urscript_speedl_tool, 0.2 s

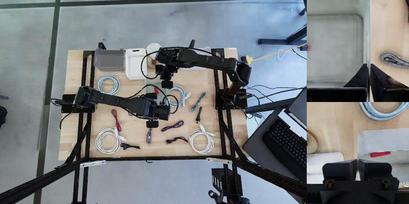R 48 779 284, -38 92 -9, 3 -9 -100, 2. L 9 777 90, 23 97 9, 4 9 -100, 2. Camera 924, 0 98 18, 100 0 0

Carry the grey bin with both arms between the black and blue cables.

speedl(in_tool([0.000, 0.006, 0.059, -0.07, 0.04, -0.12]), a=5) # right
rq_move(255) # right
speedl(in_tool([-0.009, 0.017, 0.045, 0.04, 0.01, -0.13]), a=5) # left
rq_move(255) # left
